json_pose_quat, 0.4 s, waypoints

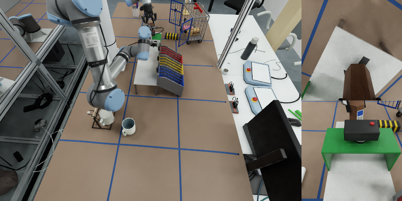R 343 -80 244, 1 64 -77, 100 -1 0, 78. L 346 226 236, 23 -41 -88, 87 48 0, 55. Camera 436 -1135 1007, -4 57 -82, 100 7 0
{"right": {"position": [0.343, -0.080, 0.244], "rotation": [0.239, -0.669, -0.661, -0.245], "gripper": 0.078}, "left": {"position": [0.346, 0.226, 0.236], "rotation": [0.209, 0.493, 0.836, -0.122], "gripper": 0.055}}

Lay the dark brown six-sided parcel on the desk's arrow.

{"right": {"position": [0.343, -0.081, 0.245], "rotation": [0.240, -0.667, -0.662, -0.243]}, "left": {"position": [0.344, 0.226, 0.228], "rotation": [0.209, 0.490, 0.837, -0.123], "gripper": 0.014}}
